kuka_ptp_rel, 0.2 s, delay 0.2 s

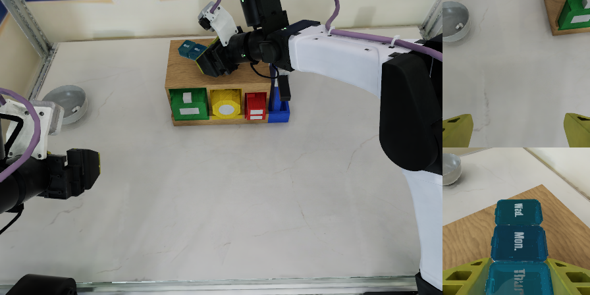R joints 30 130 105 -9 -25 -15, 508 68 151, 44 74 -50, 86 -51 -1, 39. L joints -6 37 44 -52 0 1, 216 281 201, 70 -7 -71, -11 -99 -1, 69. Camera -41 14 619, 54 4 -84, -1 -100 -5

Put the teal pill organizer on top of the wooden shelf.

R: PTP_REL {A1 -0.07, A2 -0.13, A3 -0.38, A4 0.37, A5 -0.09, A6 0.12}
R: GRIP(55.6)
L: GRIP(69.9)
